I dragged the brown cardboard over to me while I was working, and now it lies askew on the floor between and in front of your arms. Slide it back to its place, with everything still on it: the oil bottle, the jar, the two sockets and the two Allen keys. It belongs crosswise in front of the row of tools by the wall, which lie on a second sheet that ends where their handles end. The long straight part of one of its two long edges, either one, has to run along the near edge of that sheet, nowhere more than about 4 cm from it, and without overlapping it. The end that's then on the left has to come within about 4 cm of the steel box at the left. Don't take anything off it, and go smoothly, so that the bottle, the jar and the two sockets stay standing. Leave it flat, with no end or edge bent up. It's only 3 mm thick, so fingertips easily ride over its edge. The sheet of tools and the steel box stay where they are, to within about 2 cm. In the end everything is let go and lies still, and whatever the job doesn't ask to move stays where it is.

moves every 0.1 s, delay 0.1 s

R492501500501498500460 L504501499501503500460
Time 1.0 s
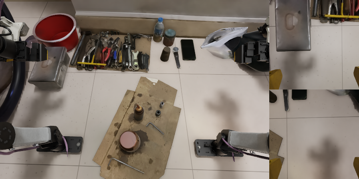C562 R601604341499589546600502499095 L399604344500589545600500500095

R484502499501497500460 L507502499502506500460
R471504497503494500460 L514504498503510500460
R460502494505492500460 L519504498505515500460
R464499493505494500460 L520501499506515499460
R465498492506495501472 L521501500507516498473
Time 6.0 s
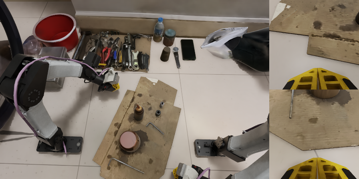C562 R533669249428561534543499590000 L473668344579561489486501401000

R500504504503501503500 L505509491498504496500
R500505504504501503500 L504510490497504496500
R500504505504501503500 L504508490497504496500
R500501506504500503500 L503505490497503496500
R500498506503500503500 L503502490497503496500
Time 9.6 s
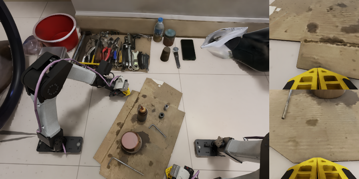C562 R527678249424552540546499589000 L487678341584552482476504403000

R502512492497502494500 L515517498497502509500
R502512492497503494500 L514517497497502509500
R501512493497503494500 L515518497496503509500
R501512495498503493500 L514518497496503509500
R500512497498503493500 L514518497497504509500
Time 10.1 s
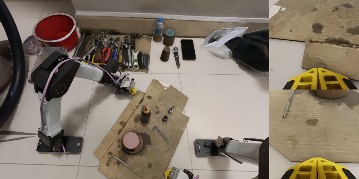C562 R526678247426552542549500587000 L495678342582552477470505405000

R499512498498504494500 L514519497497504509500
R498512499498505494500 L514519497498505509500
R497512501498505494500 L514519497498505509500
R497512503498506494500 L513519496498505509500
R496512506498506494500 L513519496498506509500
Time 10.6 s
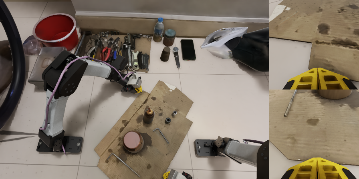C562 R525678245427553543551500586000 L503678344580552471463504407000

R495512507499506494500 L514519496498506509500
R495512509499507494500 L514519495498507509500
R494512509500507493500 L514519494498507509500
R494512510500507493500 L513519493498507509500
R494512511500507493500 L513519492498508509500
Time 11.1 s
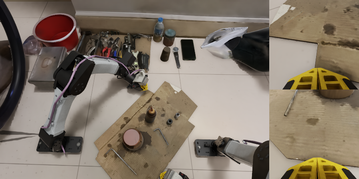C562 R521678245430554547556502583000 L511678347578552465456505410000

R494513512501507493500 L512520491497508509500
R494513513501506493500 L512520490497508509500
R495513513501506493500 L510520489497507509500
R496513513501506493500 L507520489497507509500
R498514511501504493500 L503520488497505509500
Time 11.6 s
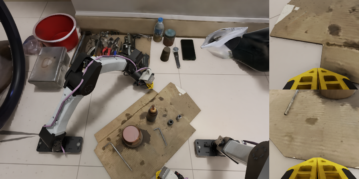C562 R517678247433554551562504578000 L519678350575552459448507415000

R499514511502504493500 L501520487496505510500
R500514512502504492500 L500520487496505510500
R500514512502504492500 L501520487496504510500
R500514510502503492500 L498519489497503509500
R502514507502502492500 L494517491497502509500
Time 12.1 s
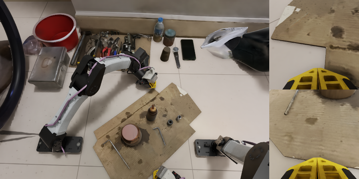C562 R515678248434554553565504576000 L522678350572553456444507417000

R502514505502502492500 L493515493497502509500
R502514506501502493500 L493516493497501509500
R502514506501502493500 L493516492497501509500
R503514506500502493500 L493516493497500508500
R503514506500502494500 L493516493497500508500
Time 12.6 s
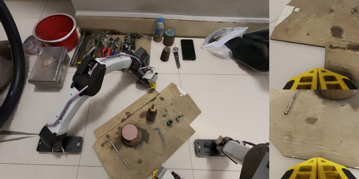C562 R514678248435554554565502576000 L522678350571553454443506418000

R503514506500502494500 L493516493497500509500
R503514506500502494500 L493516493497500509500
R503513506499502494500 L493515493497500508500
R505513505499501494500 L493515493498500507500
R506513505499501493500 L494515493498500507500
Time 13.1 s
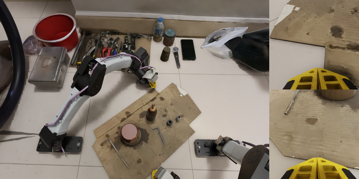C562 R514678248435552555565501576000 L522678351571554454443505418000

R506513505499501493500 L494515493498500507500
R506513505499501493500 L494514493497500506500
R506513505499501493500 L494514493497500506500
R506513505499501493500 L494514493497500506500
R506513505499501493500 L494514493497500506500
R506513505499501493500 L494513493497500506500
R506513505499501493500 L494514493497500506500
R506513505499501493500 L494514493497500505500
R506513505499501493500 L494514493497500505500
R502507500499500493500 L493508493497500505500
R498501494499499493500 L492503494497500505500
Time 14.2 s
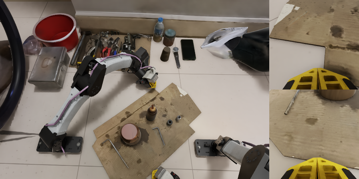C562 R514678248435552555565501576000 L522678350570554454443505418000

R492501488499499494500 L488493495498498506500
R486501483498499495500 L484482496498497506500
R486504484499498497500 L479469498498493506500
R489507488499498497500 L477457502500489505500
R495510498500498497500 L477445508503485502540
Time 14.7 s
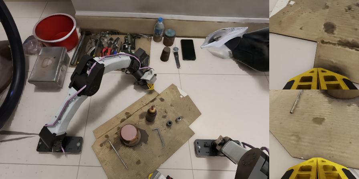C562 R510678245438555555566499575000 L517678347566558453444497417000

R498513503499499497500 L482434515506483498540
R498513506498499497500 L485424523510479494540
R500513506499499497500 L496432527512484490540
R502513507499499496500 L495433527512482490540
R501513507499500495500 L492435526512481491529
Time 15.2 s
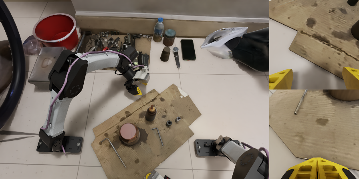C562 R507678245436553555566501575000 L505668343565566462460488409073

R499513509499501494500 L483434521510478493513
R495514511499502494500 L481427523512477492505
R497514509499502493500 L492434525513482490500
R495514510499502493500 L490437524512482490500
R493514511499502493500 L486441521511481492500
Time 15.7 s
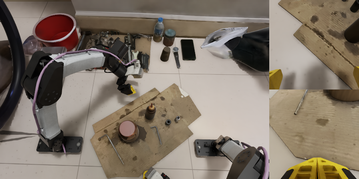C562 R504678248437553557568502573000 L496657343567571479480490403094

R491514513499503493500 L476440518510478494500
R489514513499504493500 L473433519511477493500
R490514513499503493500 L472431519512476493500
R490514513499503493500 L470436516510476494500
R491515513499503493500 L468441514509476495500
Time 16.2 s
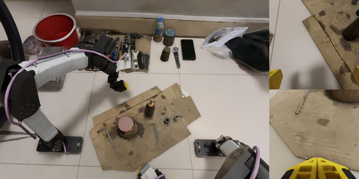C562 R498678252441553561573502569000 L485646344565576498504493400094

R490515513499503493500 L466444512508476495500
R490516514499503493500 L465445511508476496500
R491516514498503493500 L464446510508476496500
R491516514498503493500 L463447510508476496500
R491516514498503493500 L461450509507476496500
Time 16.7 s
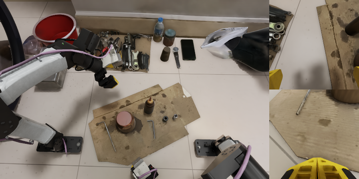C562 R492678258445552565577502564000 L471635344558580515531496405094

R491516514498503493500 L460451508507476496500
R492517515498503493500 L460452508507476496500
R492517515497503493500 L460451508508476495500
R493518515497503492500 L460449509509476495500
R493518515498503492500 L461446509511477495500
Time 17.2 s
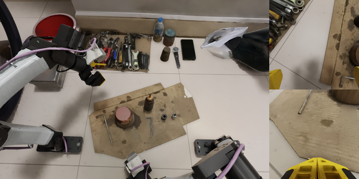C562 R487678263449552569581503558000 L454629343545585526556496417094

R493518516498503492500 L461446509511477495500
R494518516498503492500 L460448509511477495500
R495519516497503492500 L458451508511477496500
R495519517498503492500 L458453508511477496500
R496519517498503491500 L458455507511477497500
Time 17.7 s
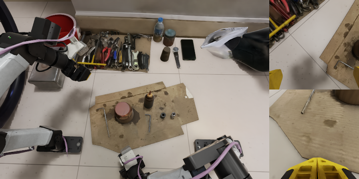C562 R481678269453552572585504553000 L437621343532588534577498436094

R496519518498503491500 L458456507511477497500
R497519518498503491500 L458458507511478497500
R497519518498503491500 L459459507511479497500
R497519518498503491500 L463462507512481497500
R497520519498503491500 L468465508512483498500
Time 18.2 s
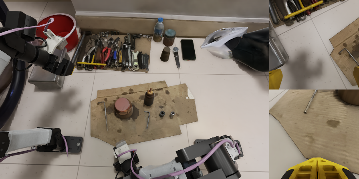C562 R476678275458553574588504547000 L420616343518591537591499459094

R498520520498504491500 L474469509512485498500
R499520520498504491500 L478470510512487498500
R499520520498504491500 L483471511513490498500
R500520520498504491500 L487471512514492498500
R500520520498504492500 L492471512515494498500
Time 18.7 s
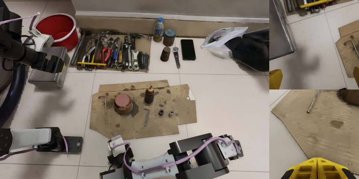C562 R471678281463553576591504541000 L411614342511593536596499472094

R501520520498503492500 L495472512516495498500
R502521519498503492500 L497472513516496498500
R503521517498503491500 L498472513516496497500
R505520513498502491500 L498472513516496497500
R506521512498501491500 L498472513516497497500
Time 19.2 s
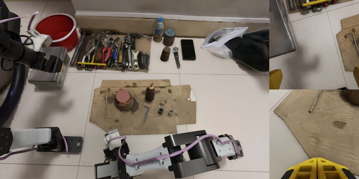C562 R467678287467553578593504536000 L410614342510593536597499474094

R506521511498501492500 L499473512516498498500
R506521511498501492500 L501477511514499498500
R505520507498501492500 L502485509510500498500
R505519502497500492500 L502494508505500499500
R505518498497500492500 L501500506
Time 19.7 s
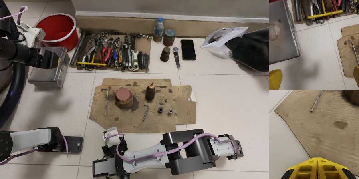C562 R466678289469553579594504534000 L409607344510587548597501477094

R505518498497500493500 L500501503
R505518498497500494500 L500503501
R505518498497500495500 L500503500
R505518498497499495500 L500503500
R505518498497499495500 L500503500
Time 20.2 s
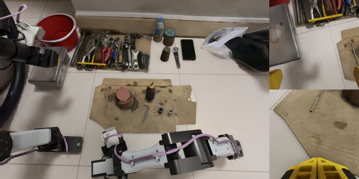C562 R466678290471554579594501534000 L409607345511586549597501477094

R505518498497499495500 L500502500
R505517498497499495500
R505517498497499495500
R505517498497499495500
R505517498497499495500
R505517498497499495500
R505517498497499495500
R505517498497499496500
R505517498497499496500
R505517498497499496500
R506509497497499496500
R507501495497498496500
R515485494497496495500
R523470493497494495500
R538457496497491496500
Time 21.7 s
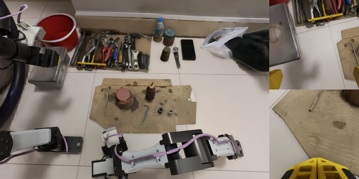C562 R468678289472556578594499534000 L409607345511587549597501477094

R542444499498488499500
R536442503499486504500
R526446503500486508500
R521457505500486509500
R523466506500486507500
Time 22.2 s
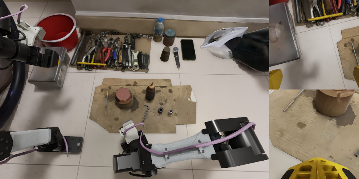C562 R489666291468561573589492546000 L409607345511587548597501477094

R525468507500486507500
R524466507500485508500
R523467507500485509500
R524469507500485508500
R524472507501485508500
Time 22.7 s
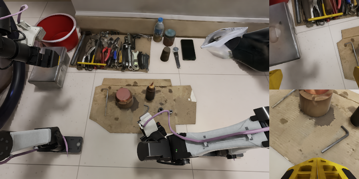C562 R505660296459563566581493558000 L409607345511587548597501478094

R526475507501484507500
R527478507501484507500
R527479507501483507500
R527481506502483506500
R529484505502482505500
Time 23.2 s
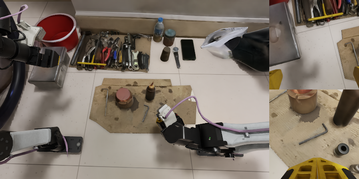C562 R521656301448563558573497568000 L409607345511587548597501478094

R531488504502481503500
R533492503502480502500
R533495501503479501500
R532498498503477500500
R531502495503476500500
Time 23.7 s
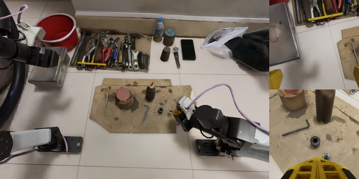C562 R539653308441561552567501574000 L409607345511587548597501478094

R529503492503473500500
R526505489503471501500
R521504486504468503500
R517501486507466505500
R515496490511466507500
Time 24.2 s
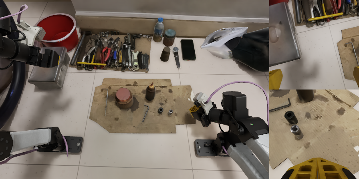C562 R559661311440569541561507579000 L409607345511587548597501478094

R515494497517467507500
R517497501521470506500
R518501504522475504500
R516501505522479501500
R511501505520483499500
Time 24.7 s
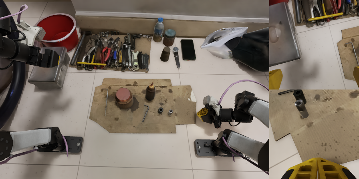C562 R568667308426563522541517589000 L409607345511587548597501478094

R509501506516488499500
R508503504511492499500
R507503504508495499500
R507502505507496498500
R507502506506496497500
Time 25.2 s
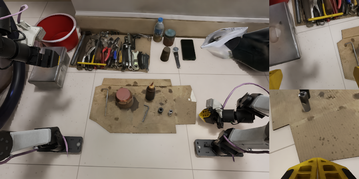C562 R571670308422559520532511594000 L409607345511587548597501478094

R507503506505497497500
R507504505504498498500
R507505504503499498500
R506503504503499498500
R505500505504498497500
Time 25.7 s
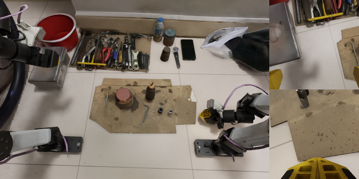C562 R573672308421559519532513594000 L409607345511587548597501478094

R504498505505498497500
R503497505505498497500
R502497504504498497500
R502497504504498497500
R502497503504498497500
R502498503503499498500
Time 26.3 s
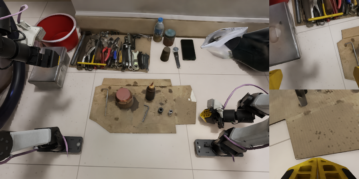C562 R574672309422560520532511594000 L409607345511587548597501478094

hold
hold
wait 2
R498506501500500502500
R497512503501500504500
R496516503502499504500
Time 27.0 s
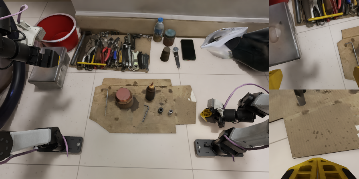C562 R574672310423560520532509594000 L409607345511587548597501478094

R494517503503499503500
R492514502505498502500
R491513501505499502500
R490511499505499502500
R490509499505499502500
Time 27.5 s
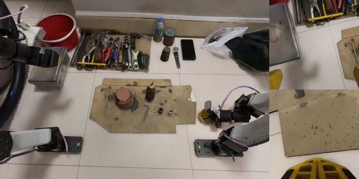C562 R573678310422559520529506596000 L409607345511587548597501478094

R491509496504498500500
R492509494503498499500
R492509492502497498500
R492509490501497497500
R490509491500496497500
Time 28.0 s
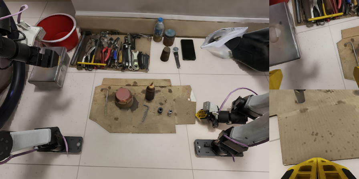C562 R570678311420555523528500596000 L409607345511587548597501478094

R489509492498496497500
R485509494497496498500
R483509495496497498500
R481509496496497498500
R482509498496498498500
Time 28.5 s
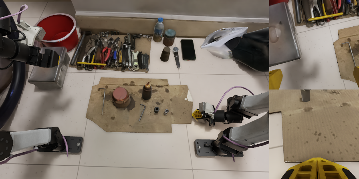C562 R565678311419555520521497598000 L409607345511587548597501478094

R483509500495499498500
R483509501495500498500
R484509501496500498500
R484509502496501497500
R485509502496502497500
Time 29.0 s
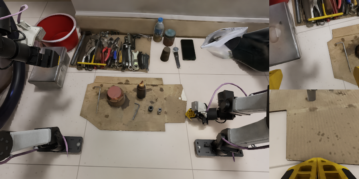C562 R557678312418555514515498599000 L409607345511587548597501478094

R485509503496502497500
R486509504497503497500
R487509504497503497500
R492509503497503497500
R494509502497503496500
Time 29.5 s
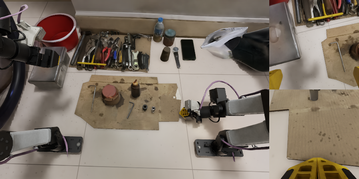C562 R550678313417555511512498599000 L409607345511587548597501478094

R495509501497503496500
R494510500497502496500
R494510500498503497500
R494510500497503497500
R495510499497502497500
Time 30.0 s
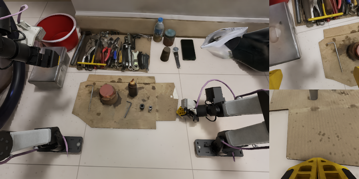C562 R547678314417555511512498599000 L409607345511587548597501478094

R498510499497502497500
R501510498497503497500
R502510497497503497500
R503510497497502496500
R503510497498502496500
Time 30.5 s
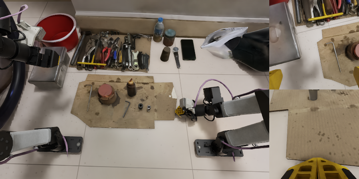C562 R545678315417555511512499599000 L409607345511587548597501478094

R503509496498502496500
R503509496497502496500
R503509496497502497500
R503509496498502497500
R503509496498502496500
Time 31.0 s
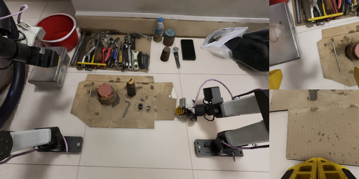C562 R545678315417555511512499599000 L409607345511587548597501478094

R503509496498502496500
R503509496497501496500
R504509496497501496500
R504509496498501496500
R503509496498502496500
R502509497498502496500
R498509497498502496500
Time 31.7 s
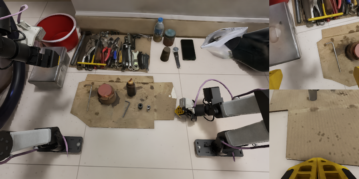C562 R545678315417554511513499599000 L409607345511587548597501478094

R496509498498502496500
R491509499497502497500
R489509500496503497500
R486509501496504497500
R486509502496505496500
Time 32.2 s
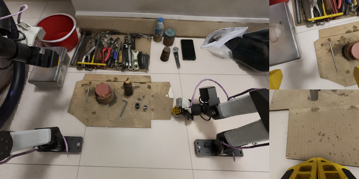C562 R540678316417554510511497599000 L409607345511587548597501478094

R487509503496506496500
R490509503496507496500
R495509503496507496500
R496509502496506496500
R497509502496506497500
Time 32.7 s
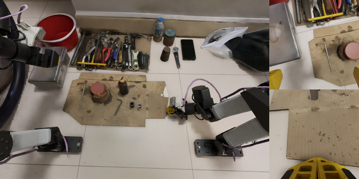C562 R534678317417555512512498599000 L409607345511587548597501478094

R496510501496505497500
R499510500496505497500
R499509500497504496500
R498510500496504496500
R497510499496504496500
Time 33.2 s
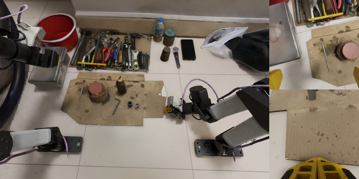C562 R531678318417554514515498599000 L409607345511587548597501478094

R499510499496504496500
R502510499496503496500
R504510498496503496500
R504510498496503496500
R504510498496503496500
